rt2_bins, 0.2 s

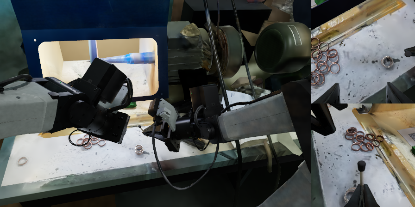R 307 -78 91, 36 81 -47, 93 -33 15, 2. L 299 12 129, 50 -26 -83, -45 -89 1, 50. Camera -78 -2 564, 72 -17 -68, -16 -98 7

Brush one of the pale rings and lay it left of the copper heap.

0 129 121 130 141 131 116 255 130 110 113 127 125 119 142
